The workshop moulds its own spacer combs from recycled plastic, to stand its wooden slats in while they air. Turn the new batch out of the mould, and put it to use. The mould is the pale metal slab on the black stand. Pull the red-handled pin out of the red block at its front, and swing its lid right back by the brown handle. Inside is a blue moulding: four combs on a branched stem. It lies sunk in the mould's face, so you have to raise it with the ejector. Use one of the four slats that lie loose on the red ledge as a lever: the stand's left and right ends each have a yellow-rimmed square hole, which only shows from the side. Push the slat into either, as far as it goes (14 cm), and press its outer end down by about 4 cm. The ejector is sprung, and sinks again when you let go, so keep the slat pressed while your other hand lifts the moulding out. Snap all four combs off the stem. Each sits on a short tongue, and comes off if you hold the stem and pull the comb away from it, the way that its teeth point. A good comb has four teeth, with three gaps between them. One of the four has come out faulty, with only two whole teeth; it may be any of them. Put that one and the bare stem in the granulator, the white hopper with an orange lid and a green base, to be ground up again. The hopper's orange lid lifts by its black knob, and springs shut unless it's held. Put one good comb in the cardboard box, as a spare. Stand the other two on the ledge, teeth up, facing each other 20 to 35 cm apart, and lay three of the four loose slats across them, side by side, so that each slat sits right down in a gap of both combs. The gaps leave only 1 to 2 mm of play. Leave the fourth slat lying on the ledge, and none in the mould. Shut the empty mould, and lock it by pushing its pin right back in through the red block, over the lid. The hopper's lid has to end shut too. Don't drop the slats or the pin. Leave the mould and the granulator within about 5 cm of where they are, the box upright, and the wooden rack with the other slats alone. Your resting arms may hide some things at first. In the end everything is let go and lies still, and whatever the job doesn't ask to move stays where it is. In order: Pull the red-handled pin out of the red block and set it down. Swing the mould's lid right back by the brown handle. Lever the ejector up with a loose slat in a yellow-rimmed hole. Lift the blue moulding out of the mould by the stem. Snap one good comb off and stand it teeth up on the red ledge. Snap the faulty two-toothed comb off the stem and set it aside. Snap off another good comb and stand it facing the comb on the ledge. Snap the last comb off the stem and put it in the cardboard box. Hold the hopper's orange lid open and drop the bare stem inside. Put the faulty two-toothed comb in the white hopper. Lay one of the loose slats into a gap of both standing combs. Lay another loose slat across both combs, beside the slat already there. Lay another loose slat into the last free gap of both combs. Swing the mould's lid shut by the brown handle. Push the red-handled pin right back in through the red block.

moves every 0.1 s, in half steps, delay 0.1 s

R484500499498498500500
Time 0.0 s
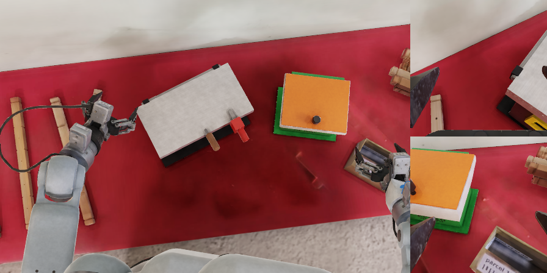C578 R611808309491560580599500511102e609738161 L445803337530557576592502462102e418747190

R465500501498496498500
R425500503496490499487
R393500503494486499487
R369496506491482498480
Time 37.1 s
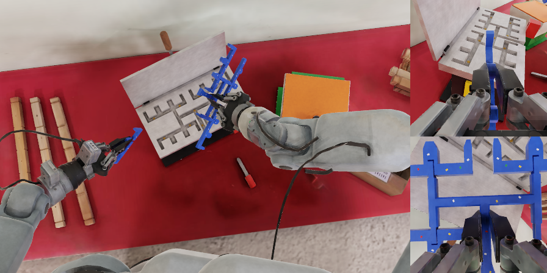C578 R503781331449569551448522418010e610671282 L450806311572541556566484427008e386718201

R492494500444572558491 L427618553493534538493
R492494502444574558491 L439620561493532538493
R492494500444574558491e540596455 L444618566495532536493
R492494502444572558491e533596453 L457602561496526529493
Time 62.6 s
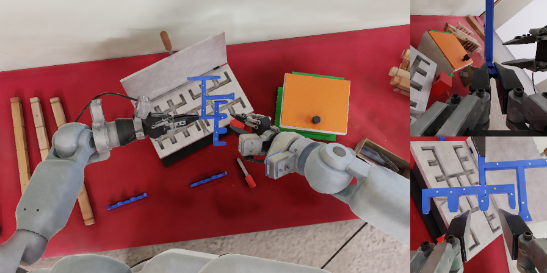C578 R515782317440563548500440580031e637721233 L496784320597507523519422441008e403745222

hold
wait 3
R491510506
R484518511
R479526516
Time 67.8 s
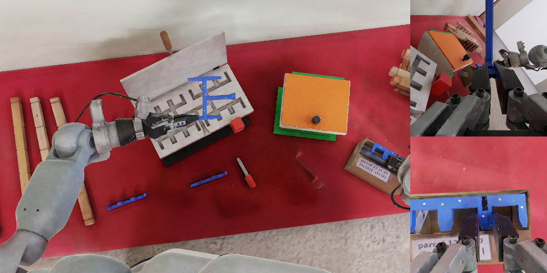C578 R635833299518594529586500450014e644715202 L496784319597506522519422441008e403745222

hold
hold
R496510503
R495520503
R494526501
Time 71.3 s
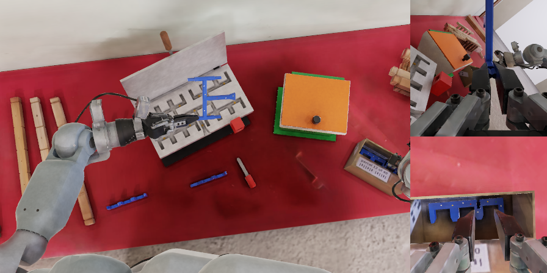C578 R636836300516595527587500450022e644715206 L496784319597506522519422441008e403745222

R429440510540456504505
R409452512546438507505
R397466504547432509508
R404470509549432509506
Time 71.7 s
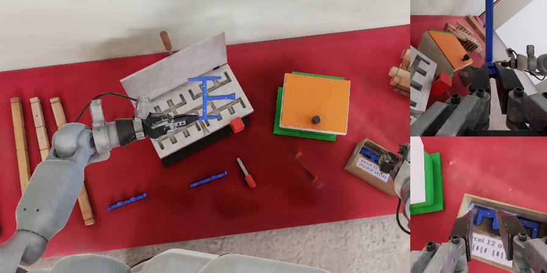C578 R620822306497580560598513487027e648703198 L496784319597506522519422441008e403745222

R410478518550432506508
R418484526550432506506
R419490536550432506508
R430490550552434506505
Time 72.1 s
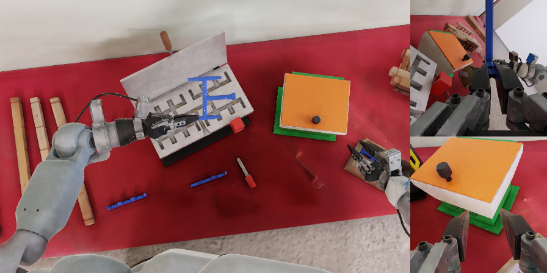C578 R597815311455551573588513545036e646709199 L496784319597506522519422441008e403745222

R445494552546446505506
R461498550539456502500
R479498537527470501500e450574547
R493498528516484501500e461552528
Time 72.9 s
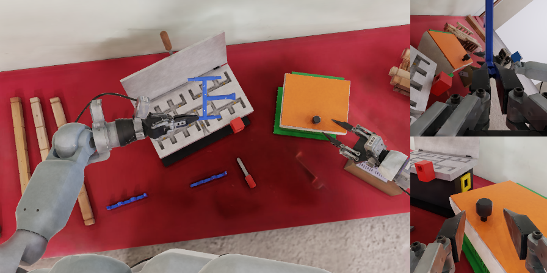C578 R582814321422524558559494581042e633733213 L496784319597507522519422441008e403745222

R504496501
R502496502
hold
hold
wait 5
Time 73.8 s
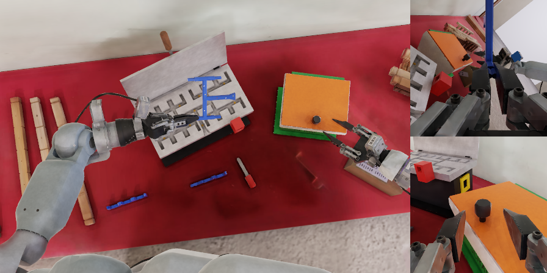C578 R582813321422524559559493581042e633733213 L496784319597507522519422441008e403745222

R489506508
R477514517
R461520528
R455526531
R462520526e466536513
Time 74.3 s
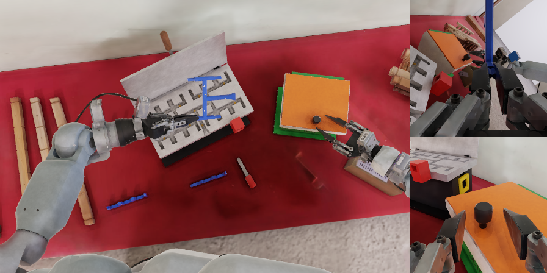C578 R577816325423524559559493581042e630736215 L496784319597507522519422441008e403745222

R475514519e470530504
R494506511498502502460
R500504502498500500460
R502502500500500500470
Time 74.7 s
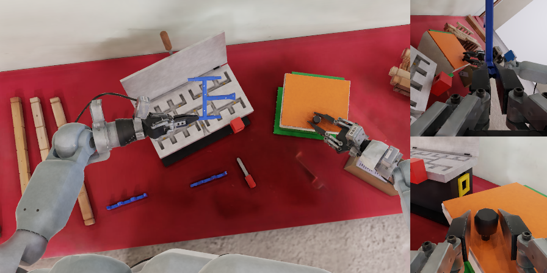C578 R572818328422524558559493581027e625741217 L496784319597507522519422441008e403745222

R500502498500500500477
R500502498500500500477
R500502498500500500477
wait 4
R500488502488500500490
R501476506474500503490
R501456514466500505490
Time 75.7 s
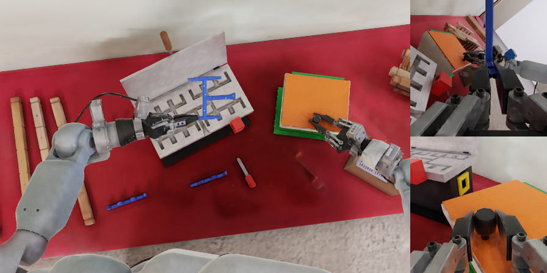C578 R572817329423527557559499581024e627739217 L496784319597507522519422441008e403745222

R502448520462498505490
R503444526460498506490
R502444530460500506490
R503448536460500506490
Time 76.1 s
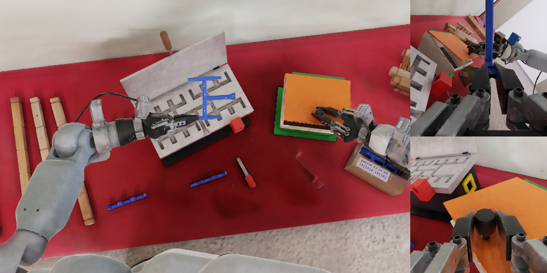C578 R573809331421540547558526577024e632733220 L496784319597507522519422441008e403745222

R504450540460500506490
R505452544460500504490
R505456548460500504490
R506460552460500506490e479484588
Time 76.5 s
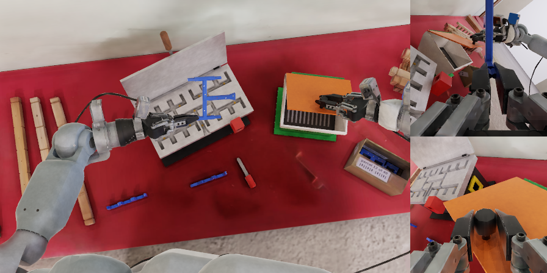C578 R574801337419550532557551565024e633728231 L496784319597507522519422441008e403745222

R507464554460500506490
R507468558458502506490
R508472560458502504490
R506480550468502502490
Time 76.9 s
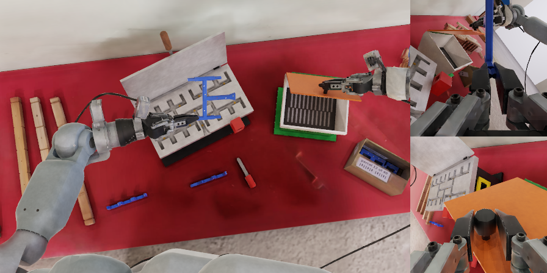C578 R575795346417553515553571546024e626724250 L496784319597507522519422441008e403745222

R506486540478502500490
R507492523488502500490
R505494513
R504496507
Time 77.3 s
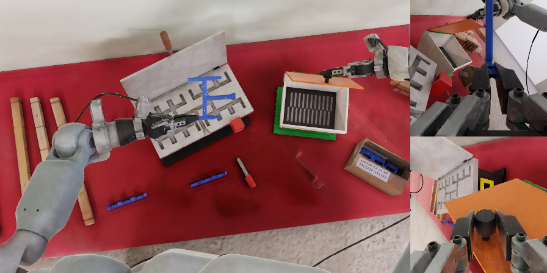C578 R575794351416554507553578535024e618718265 L496784319597507522519422441008e403745222

R504496507
R504496507
R503496505
R503496505
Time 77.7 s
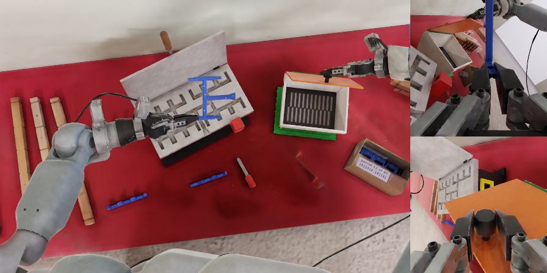C578 R575794351416553507552578535024e618718266 L496784319597507522519422441008e403745222

R503496505
R503496505
R503496505
R503496505
R503496505
R503496505
R503496505
R503496504
R503496504
R503496504
R503496504
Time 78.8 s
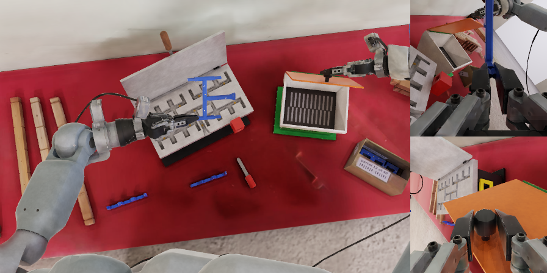C578 R575794352416554508553577535024e618717266 L496784319597507522519422441008e403745221

R503496504
R503496504
R503496504
R502496502
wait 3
L518504500493498504493
L535510499487498505493
L578516491471496508493
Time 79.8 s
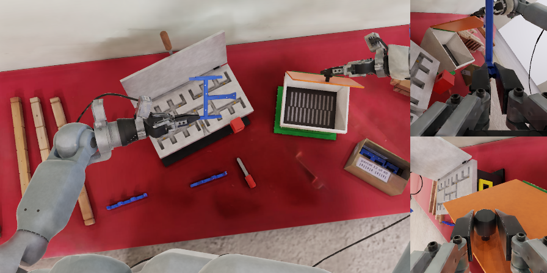C578 R575794352416554508553577535024e618717266 L498786320597510523522420444008e404745221

L610530489458492514493e528522499
L637524483454494513493e536526515
L642528486450496516493
L647522500450496516493
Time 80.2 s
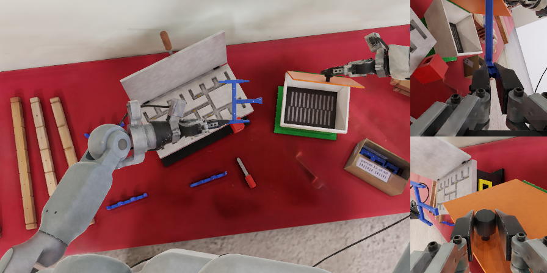C578 R575794352416554508553577535024e618717266 L519794319593528524534410475008e411750223

L644526506451496518493e557530595
L644528516451496518493
L640530525451494518493
L625532534456492515493e612518604
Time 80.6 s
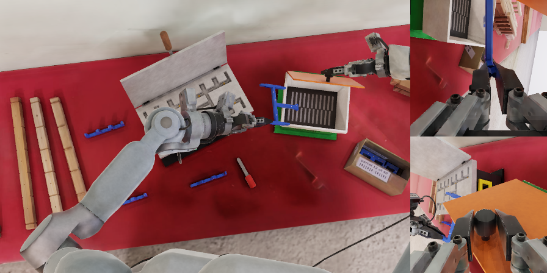C578 R576794352416554508553577535024e618717266 L551803322585551512549414517008e428757242

L612534539460494514493e597496611
L576556534474498513493
L555560530489498506493
L529574523495498503493e528484548
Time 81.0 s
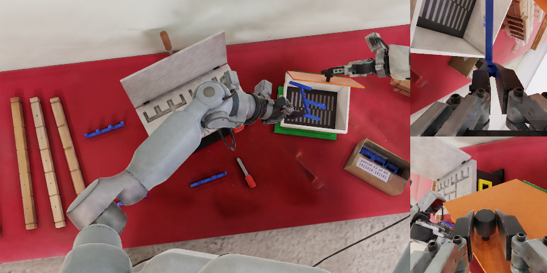C578 R576794352416554508553577535024e618717266 L567810328581558505553422534008e445758257

L524566518e518480549
L509554516
L510538508
L509516502e504488522
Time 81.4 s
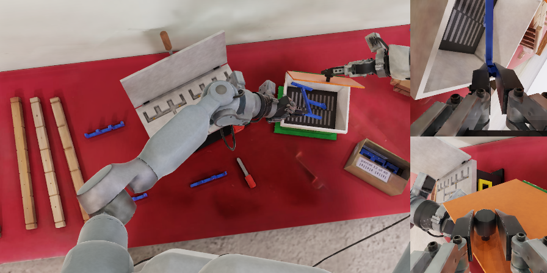C578 R576794352416554508553577535024e618717266 L571822331581558504553423536008e449756264

L504504501e496490519
hold
hold
hold
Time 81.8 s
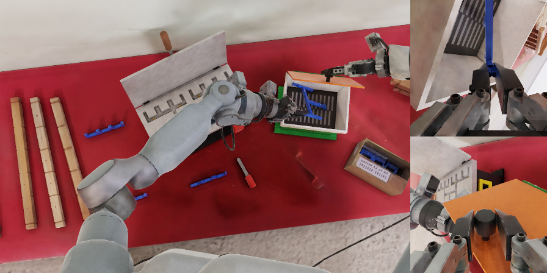C578 R576794352416554508553577535024e618717266 L572823332581559504554424536008e449755266

L502496502
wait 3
L502498500500500500515
L502498500500500500515
L502500500500500500512
hold
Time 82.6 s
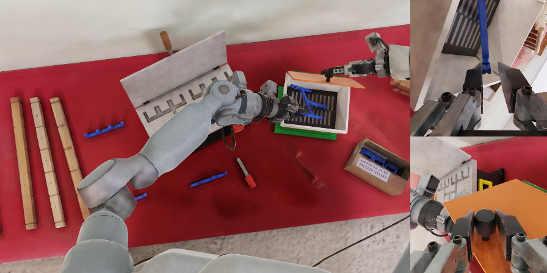C578 R576794352416554508553577535024e618717266 L572823332581559504553424536019e449755267

hold
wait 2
L493486495
L484472491
L468446482e437486502
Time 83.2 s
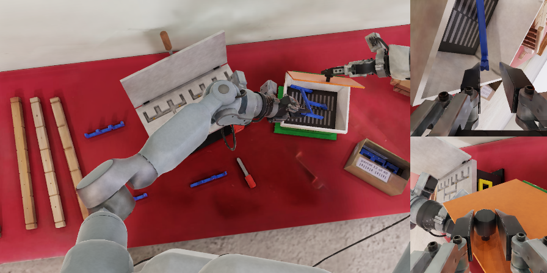C578 R576794352416554508553577535024e618717266 L571821331581559504554424536021e447754266

L457428476e421480501
L455440466509510504500
L463454458515514503500
L455498436528526509500
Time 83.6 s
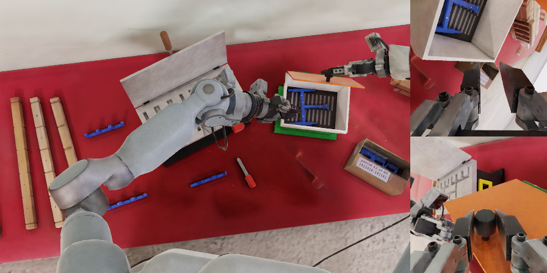C578 R576794352416554508553577535024e618717266 L563810327580560504556423532021e434751266

L445530419540536515500
L436548401546544517500e418462490
L430554394553550518500e413452495
L417560398557552521506
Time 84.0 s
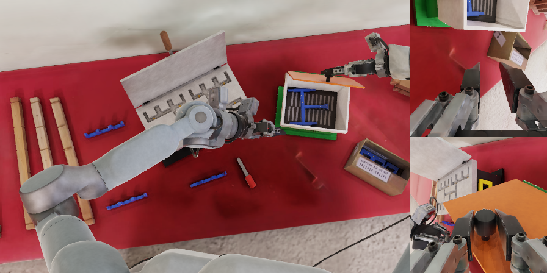C578 R576794352416554508553577535024e618717266 L550816313574567504567427491021e419746263

L414556407557554521506
L402558417555552522505
L396558429555552520500
L391558442553550520500
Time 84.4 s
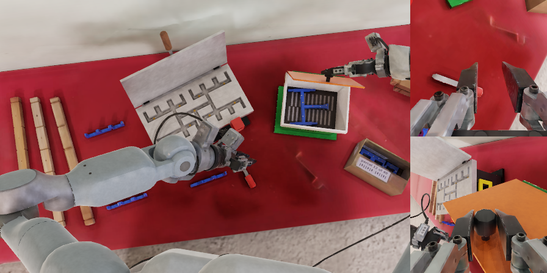C578 R576794352416554508553577535024e618717266 L531828299565575511563455437026e404735260

L388558451551546521500
L405548462542538516500
L422542464531532514500
L449528478520520510500
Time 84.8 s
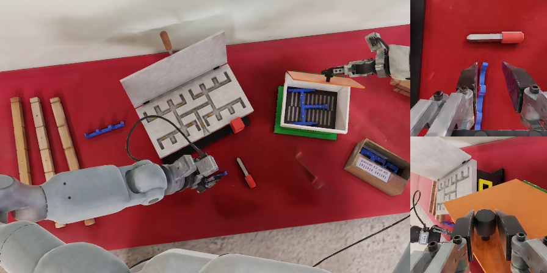C578 R576794352416554508553577535024e618717266 L509839291559578520539494408026e394726257

L462520485512510508500
L482510493505506503500
L490506492
L498502498
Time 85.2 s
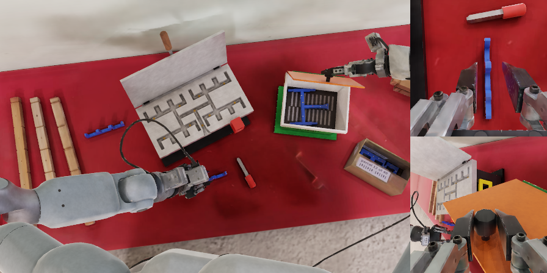C578 R576794352416554508553577535024e618717266 L504841289558579520534499406026e393724257

hold
hold
L502516502
L509530502
L513546504
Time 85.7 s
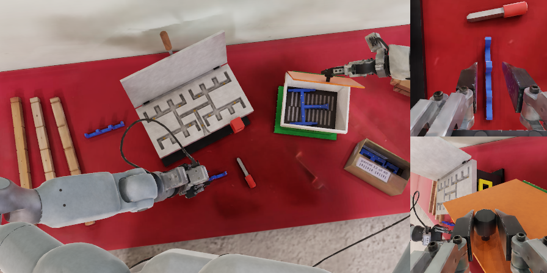C578 R576794352416554508553577535024e618717266 L505843290558579521534500406026e394725257

L515556501
L508550500
L504540499
L500522498500498502474
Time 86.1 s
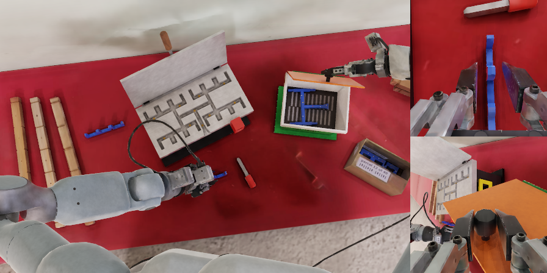C578 R576794352416554508553577535024e618717266 L508852291558579521534500406026e399731258

L499508494500498500474
L498504492500500500483
L499502496500500500494
L497502496500500500494
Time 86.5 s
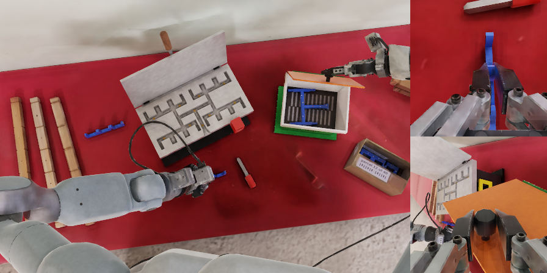C578 R576794352416554508553577535024e618717266 L509853291558579522534500406007e400732258

L497502496498500500494
L497502496
L497502496
L498502498
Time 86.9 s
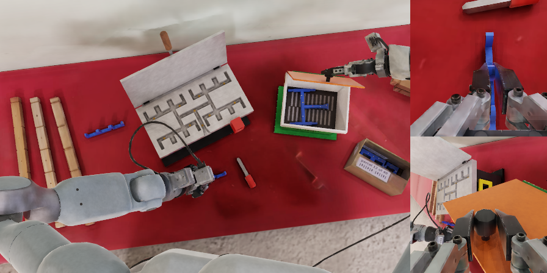C578 R576794352416554508553577535024e618717266 L509853291558579521534500406007e400732258

hold
hold
L498502498
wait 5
L498484498
L498468498
L523446512506504499494
L550432525509510496494
L589422539515520495494
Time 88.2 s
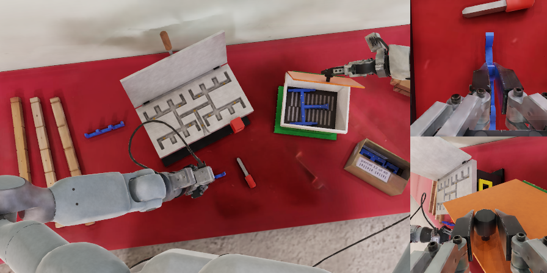C578 R576794352416554508553577535024e618717266 L510847291557579521533501405007e399730259

L612422549520526496494
L630416552521528494494e549522543
L624420551521528494494e554520544
L621420556521528494494
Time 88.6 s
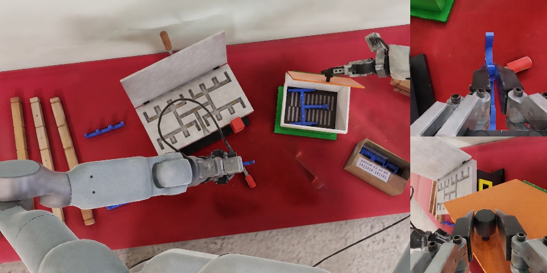C578 R576794352416554508553577535024e618717266 L531833299562576519515513402007e406732267

L620422560522528496493
L617430565522528498494
L617434565522528498493
L605448575520526498494
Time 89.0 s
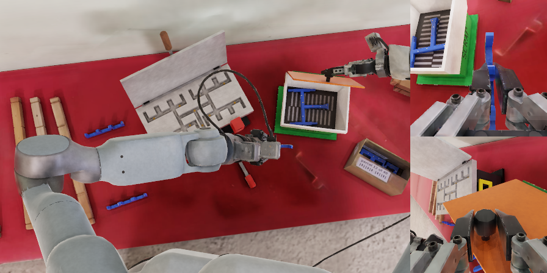C578 R576794352416554508553577535024e618717266 L555819310567572516495527404007e421733280

L595460581520524496494
L572488588516518499493e577496538
L558510586512514500493e577500528
L543536573508508500493
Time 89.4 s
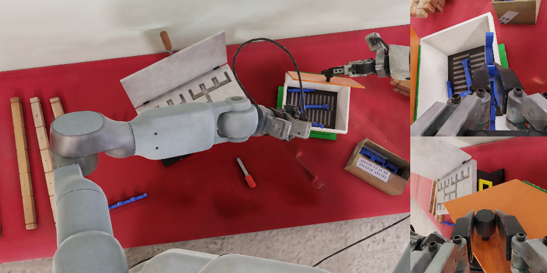C578 R576794352416554508553577535024e618717266 L575814326572569512479538410007e439732290

L532552561506504501493
L523566536
L518568527
L511554514
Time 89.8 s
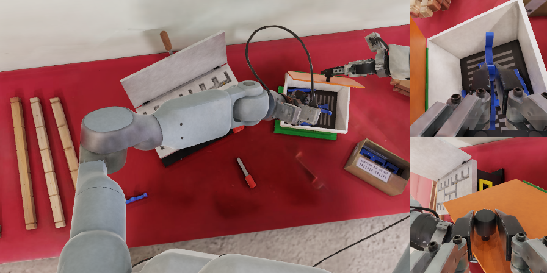C578 R576794352416554508553577535024e618717266 L581823334572568513477541412007e450734292

L508538511
L505516507
L502506502
hold
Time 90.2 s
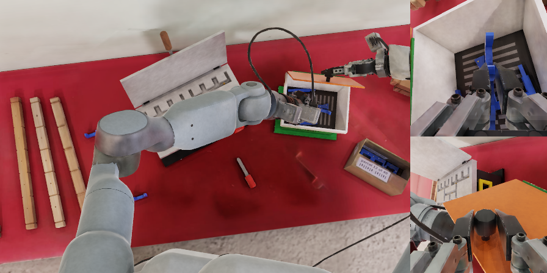C578 R576794352416554508553577535024e618717266 L582830336571569513477540411007e456736291

L504498497
L503498495
L504498497
L504498497
L504498497
L503498495
L503498495
L504498497
L504498497
L504498497
L504498497500502500515
L504498497502502500515
L502498500502500500512
